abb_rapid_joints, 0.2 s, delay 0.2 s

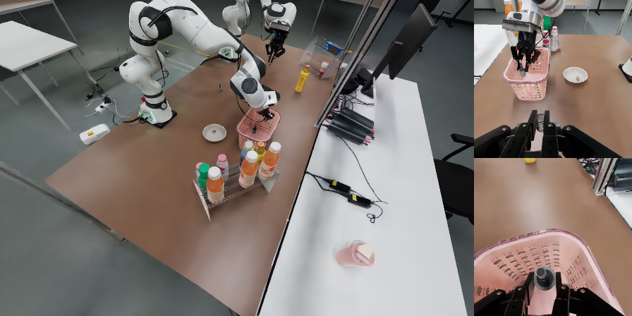R joints -3 26 12 -108 46 139 -102, 662 -326 181, 15 57 -81, 97 -26 0, 32. L joints -27 16 -13 -106 -67 142 99, 530 -8 343, 5 -82 -58, -100 -7 0, 13. Camera 844 -1156 876, -22 55 -81, 88 46 7
T_ROB_R: MoveAbsJ [-2.8,25.9,11.7,-108.4,46.3,139.4,-101.6], vmax, fine, tool0;
T_ROB_R: g_MoveTo 31.8;
T_ROB_L: MoveAbsJ [-27.2,16.4,-13.5,-106.2,-67.2,141.8,99.0], vmax, fine, tool0;
T_ROB_L: g_MoveTo 13.2;

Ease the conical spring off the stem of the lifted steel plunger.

T_ROB_R: MoveAbsJ [-2.8,35.9,13.2,-107.8,51.1,148.0,-109.8], vmax, fine, tool0;
T_ROB_R: g_MoveTo 0.1;
T_ROB_L: g_MoveTo 0.2;
